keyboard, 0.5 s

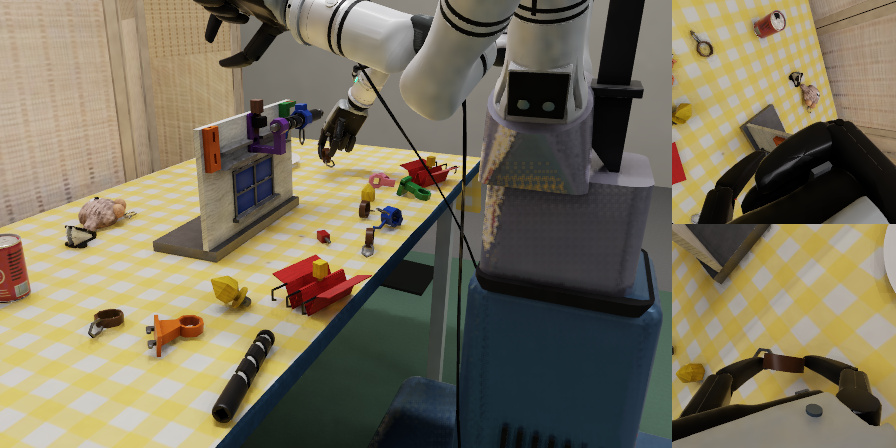R -20 333 1324, -35 76 -55, -42 40 82, 34, tips -7 72 134, -6 128 141, -14 89 85, -32 88 81, -51 93 79. L -142 54 726, -56 73 39, -47 -66 59, 30, tips 13 69 134, 15 122 140, 20 86 84, 37 87 77, 55 94 73. Camera 391, 0 35 93, 100 0 0

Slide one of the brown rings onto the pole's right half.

R> r2 x34 L> z3
